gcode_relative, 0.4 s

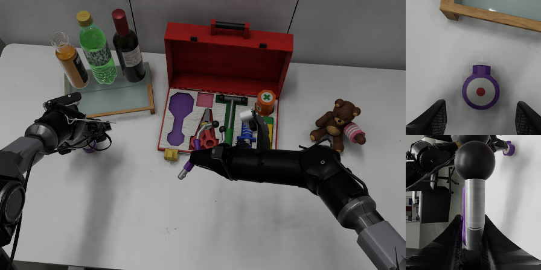R 276 14 269, 17 91 -38, 13 -41 -90, 13. L 377 304 56, 22 11 -97, 45 -89 0, 56. Camera 4 -22 954, 42 4 -91, 10 -99 0

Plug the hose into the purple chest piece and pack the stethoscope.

T1 G91 G1 X0.0 Y0.0 Z0.0 A0.0 B0.0 C0.0 S0.0
T2 G91 G1 X3.8 Y2.6 Z-16.7 A0.0 B-0.1 C-0.1 S56.9
